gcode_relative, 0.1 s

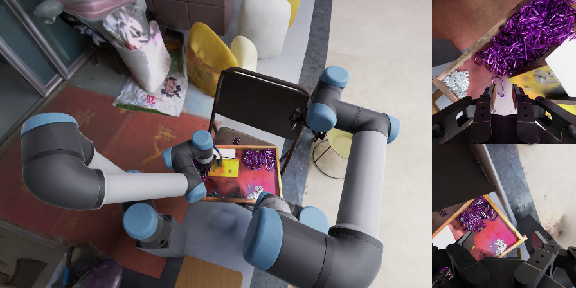R 328 -306 312, -2 2 -100, -66 -75 0, 85. L 264 90 79, 0 0 -100, 78 -63 0, 25. Camera -176 13 1062, 52 3 -86, 2 -100 -2

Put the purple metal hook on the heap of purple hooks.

T2 G91 G1 X-1.8 Y-1.9 Z-1.9 A0.0 B0.0 C0.8 S25.5
